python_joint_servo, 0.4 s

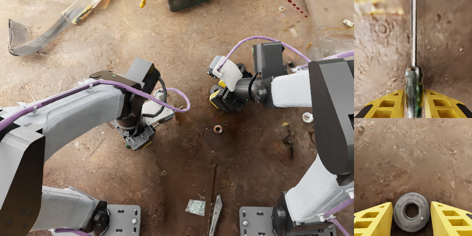R joints 8 104 38 6 -33 -43, 333 -76 12, 36 60 -72, 86 -51 0, 38. L joints -23 88 42 -45 -1 28, 200 127 24, -2 3 -100, -78 -63 0, 17. Camera -5 -12 683, 36 6 -93, 2 -100 -6
right.servo_j([0.134, 1.807, 0.667, 0.113, -0.583, -0.744])
right.gripper.move(0.038)
left.servo_j([-0.400, 1.536, 0.727, -0.790, -0.016, 0.483])
left.gripper.move(0.017)

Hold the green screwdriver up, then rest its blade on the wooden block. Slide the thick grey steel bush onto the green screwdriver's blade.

right.servo_j([0.146, 1.669, 0.709, -0.072, -0.579, -0.731])
right.gripper.move(0.029)
left.servo_j([-0.207, 1.251, 0.699, -0.761, 0.239, 0.755])
left.gripper.move(0.000)
